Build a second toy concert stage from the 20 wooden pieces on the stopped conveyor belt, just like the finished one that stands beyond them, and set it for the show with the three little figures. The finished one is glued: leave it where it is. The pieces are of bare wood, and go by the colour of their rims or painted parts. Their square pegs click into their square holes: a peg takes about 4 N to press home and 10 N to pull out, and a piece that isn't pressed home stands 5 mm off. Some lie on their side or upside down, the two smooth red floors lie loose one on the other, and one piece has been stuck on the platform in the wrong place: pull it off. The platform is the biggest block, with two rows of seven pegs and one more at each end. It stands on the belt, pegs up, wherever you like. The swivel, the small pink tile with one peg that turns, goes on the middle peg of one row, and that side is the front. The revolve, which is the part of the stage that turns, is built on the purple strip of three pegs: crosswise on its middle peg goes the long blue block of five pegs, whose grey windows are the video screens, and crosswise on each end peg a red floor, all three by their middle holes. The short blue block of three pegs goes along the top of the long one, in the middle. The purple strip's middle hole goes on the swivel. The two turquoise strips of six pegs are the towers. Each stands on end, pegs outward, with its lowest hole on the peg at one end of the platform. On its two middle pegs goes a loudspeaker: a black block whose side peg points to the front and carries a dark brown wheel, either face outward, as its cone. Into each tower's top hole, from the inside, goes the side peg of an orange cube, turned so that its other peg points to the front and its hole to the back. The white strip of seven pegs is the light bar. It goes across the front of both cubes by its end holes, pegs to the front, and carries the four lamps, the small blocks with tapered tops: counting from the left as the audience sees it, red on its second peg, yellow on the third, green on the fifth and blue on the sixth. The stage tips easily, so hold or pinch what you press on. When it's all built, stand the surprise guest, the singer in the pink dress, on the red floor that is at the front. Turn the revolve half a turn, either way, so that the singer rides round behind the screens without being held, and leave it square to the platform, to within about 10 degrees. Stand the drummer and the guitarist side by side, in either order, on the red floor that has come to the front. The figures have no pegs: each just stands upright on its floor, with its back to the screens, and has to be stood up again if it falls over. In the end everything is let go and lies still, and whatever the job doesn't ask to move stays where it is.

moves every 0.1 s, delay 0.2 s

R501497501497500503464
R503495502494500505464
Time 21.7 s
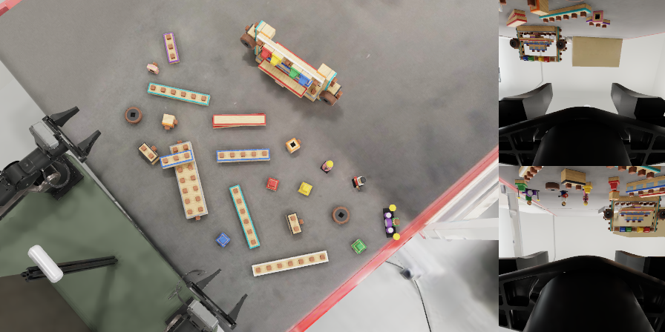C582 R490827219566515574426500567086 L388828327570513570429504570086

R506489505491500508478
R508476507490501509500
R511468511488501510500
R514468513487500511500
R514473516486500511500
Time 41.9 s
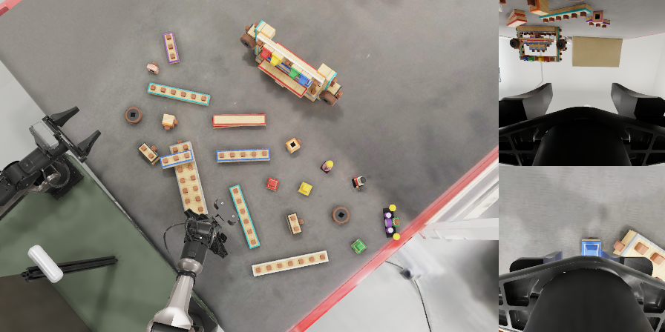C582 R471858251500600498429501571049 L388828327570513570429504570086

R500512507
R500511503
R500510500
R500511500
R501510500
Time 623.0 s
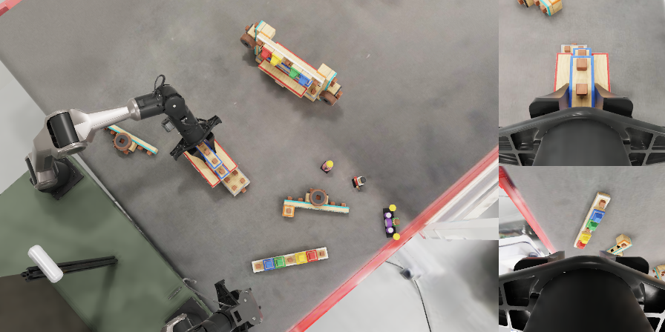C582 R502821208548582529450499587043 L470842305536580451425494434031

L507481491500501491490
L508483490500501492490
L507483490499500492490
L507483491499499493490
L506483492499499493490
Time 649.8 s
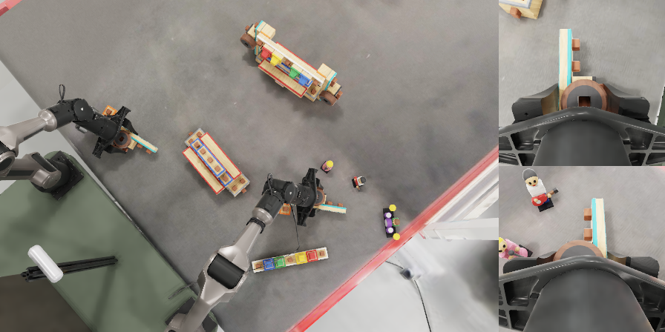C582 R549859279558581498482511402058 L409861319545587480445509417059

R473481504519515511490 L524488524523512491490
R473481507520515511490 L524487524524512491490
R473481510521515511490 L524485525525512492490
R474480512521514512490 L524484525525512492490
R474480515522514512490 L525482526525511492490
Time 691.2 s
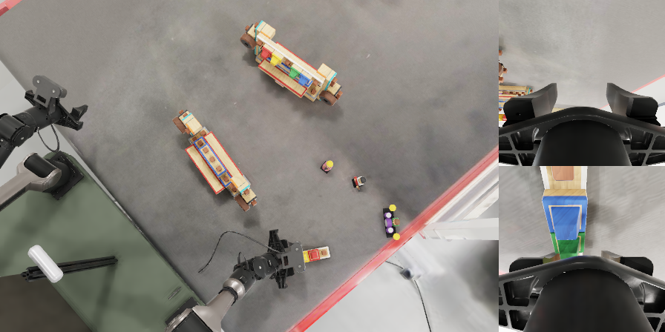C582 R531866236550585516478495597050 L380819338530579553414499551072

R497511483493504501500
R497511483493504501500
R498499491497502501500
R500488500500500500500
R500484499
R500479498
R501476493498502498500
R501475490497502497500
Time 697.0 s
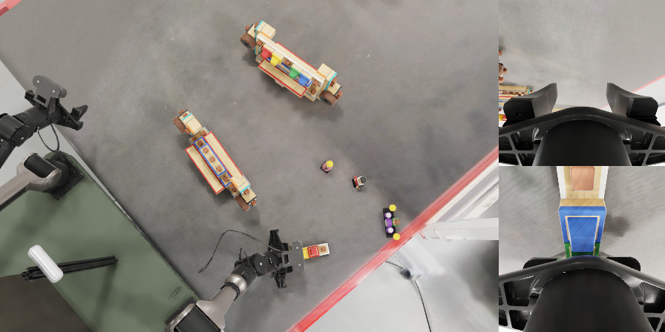C582 R531869234549586510480500598031 L380819338530579553414499551072

R501464512504497497490
R502449529508490493490
R500442542510484490490
R495441550511479489490
R491442553511477489490
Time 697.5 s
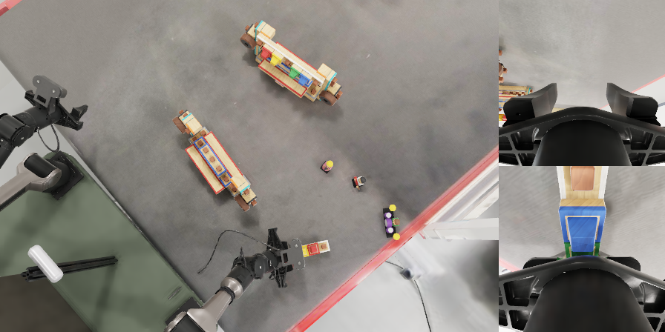C582 R530858239551584516472499596031 L380819338530579553414499551072

R487444552510476489490
R485443554511475489490
R482442554512475488490
R480441554513475488490
R477440553513475487490
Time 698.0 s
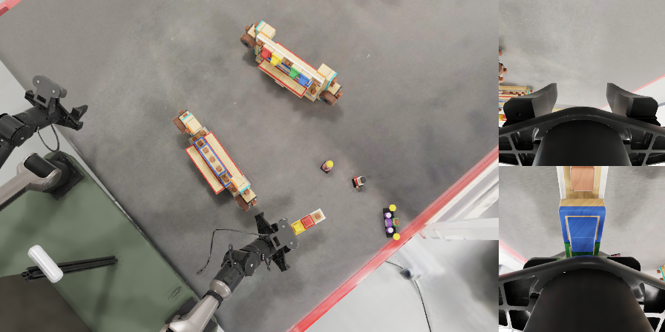C582 R525842254552578535445499584031 L380819338530579553414499551072

R475439553514474486490
R473439551515474485490
R472438550516475484490
R471437548517476484490
R470435546518476483490
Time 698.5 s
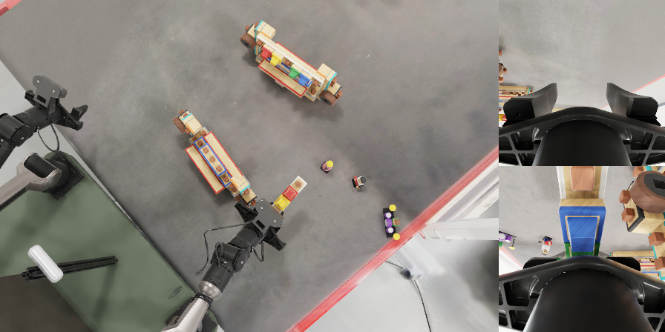C582 R515829269546571554421504562031 L380819338530579553414499551072

R469434543519477482490
R468433541519478481490
R468432539520479480490
R468432537521480480490
R467433534522481480490
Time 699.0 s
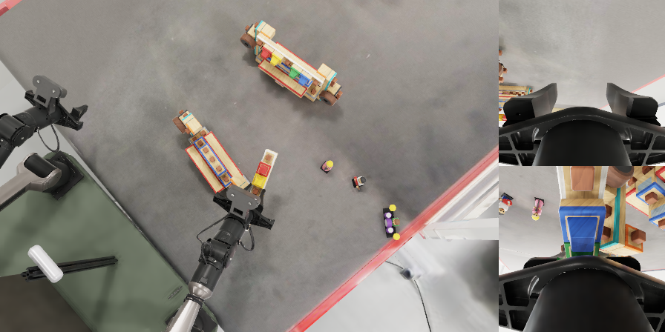C582 R502818282536561570407516534031 L380819338530579553414499551072

R466434531523482481490
R471437526523485483490
R476440522523488486490
R480443519523489488490
R480445517523490489490
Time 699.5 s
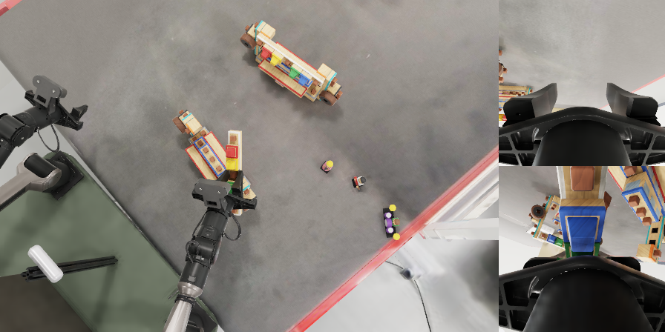C582 R488809291528549583406533512031 L380819338530579553414499551072

R473449516522487487490
R464452516521484486490
R456454517522482485490
R452454517523481484490
R454456515523483482490
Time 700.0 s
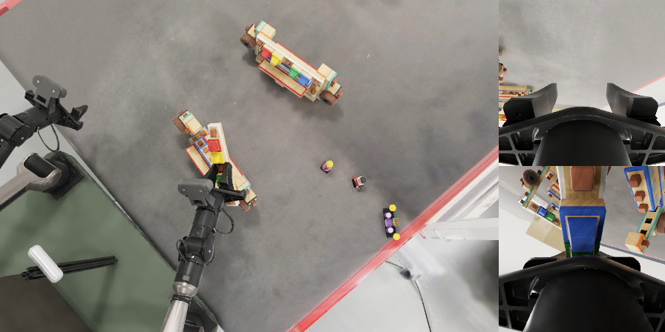C582 R479804295522538590413549501031 L380819338530579553414499551072

R459458512524486482490
R467465509523491481490
R473470507524494480490
R481476505523499479490
R488480503522503479490
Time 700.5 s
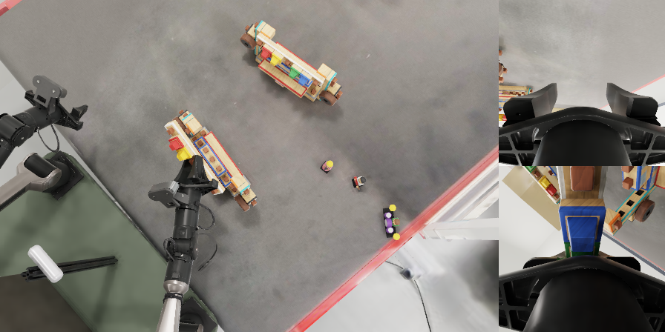C582 R461804299508525597431571488031 L380819338530579553414499551072

R497484500520507478490
R504487498519510478490
R510489497517511480490
R512488497515511482490
R513484498515511485490
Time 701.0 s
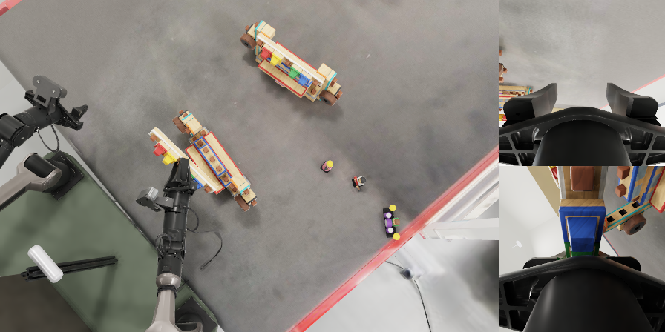C582 R455813298513516598457590491031 L380819338530579553414499551072

R513480498515510488490
R513477498514509490490
R513475498514508492490
R512474499514508493490
R511474500514508493490
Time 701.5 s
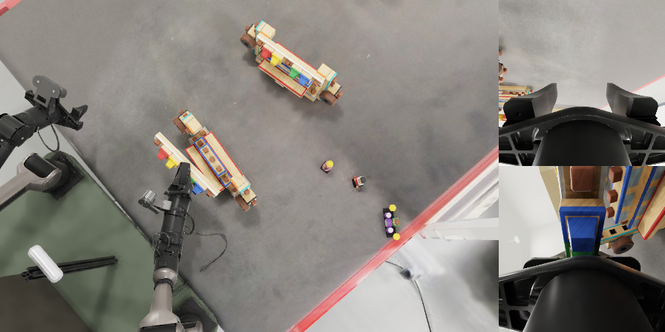C582 R456820296520515597473596491031 L380819338530579553414499551072

R511474500514507494490
R512474499514507494490
R511473499514507495490
R510470500515506496490
R510467500515505497490
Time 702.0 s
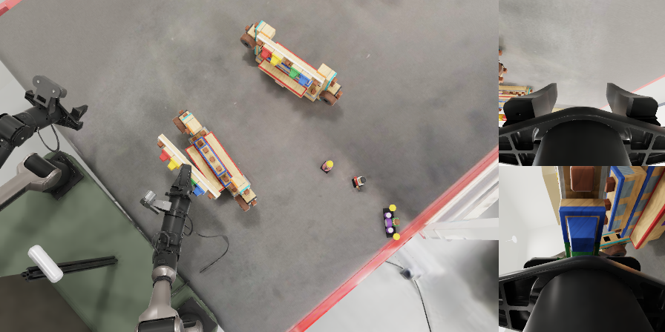C582 R457824296524515596479597490031 L380819338530579553414499551072

R510466501515505498490
R510465501515505498490
R509465501515505498490
R508467501514504498490
R507471501513504498490
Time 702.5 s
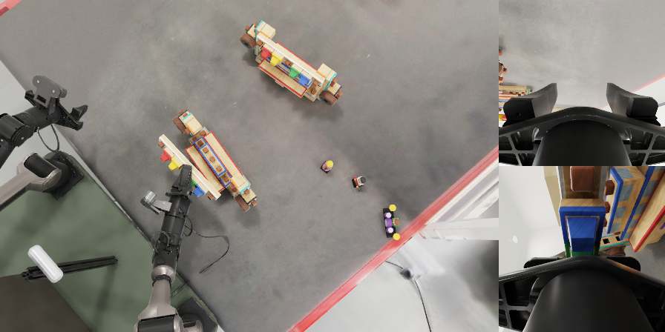C582 R458823296525512596480598493031 L380820338530579553414499551072

R505477500510503499490
R504483500507502499490
R502490500504501499490
R500494499
R500497499
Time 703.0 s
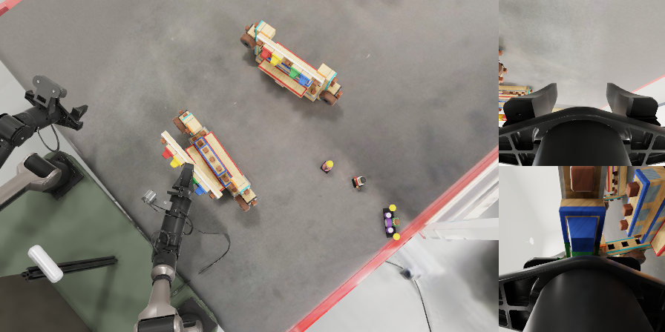C582 R459817296528503596481598503031 L380820338530579553414499551072

hold
hold
R501512498498502495490
R502522496496503492490
R503528496495504490490
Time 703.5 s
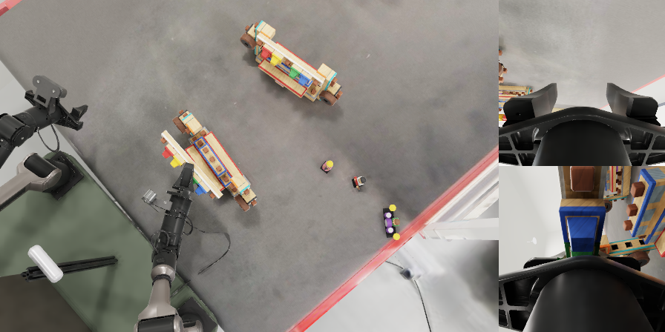C582 R459815296529501596483598505031 L380820338530579553414499551072

R508528500494504491490
R511522503495503493490
R513516505496502495490
R512513505497502496490
R509509506498501497490
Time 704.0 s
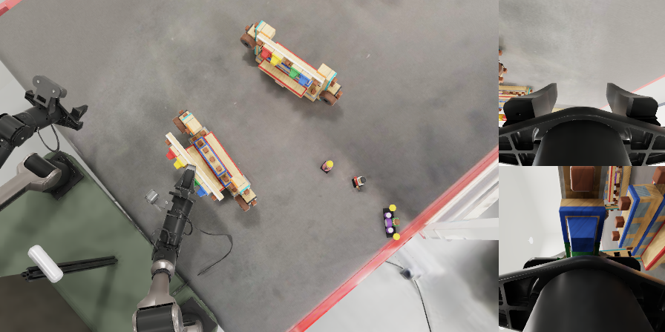C582 R462822296533501594494600501031 L380820338530579553414499551072

R508506506
R509504506
R509504507
R508505506
R505506504
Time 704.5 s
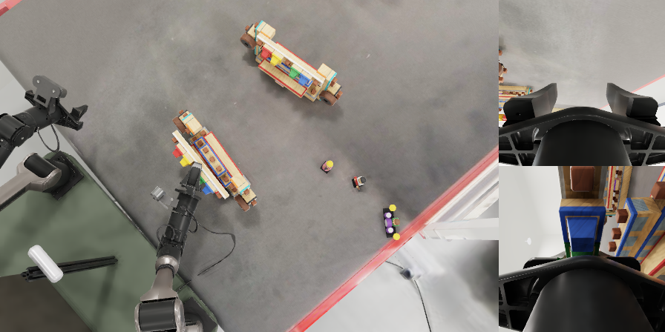C582 R465823298534500594497600501031 L380820338530579553414499551072

R503507503
R502507502
R502507502497500501490
R502508501497500501490
R502508501
R501506501
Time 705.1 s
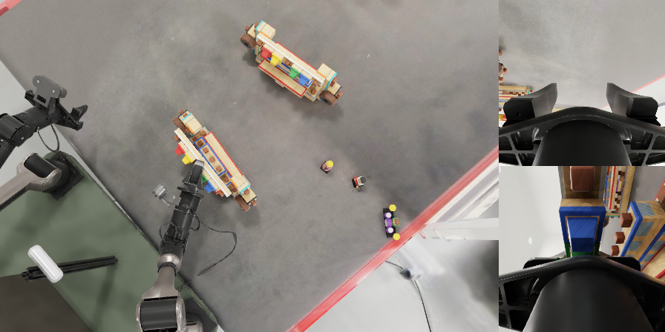C582 R466823299534501594497600500031 L380820338530579553414499551072

R501504501
R500502500
hold
hold
hold
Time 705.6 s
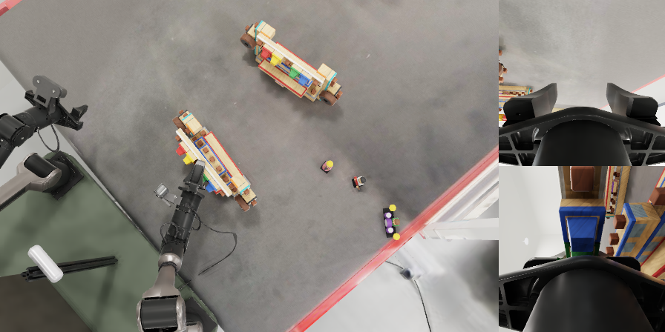C582 R466825299534503594496600499031 L380820338530579553414499551072

R501500501
hold
R502500502
R503500502
R503500502
R503500502
R502500502
R502500502
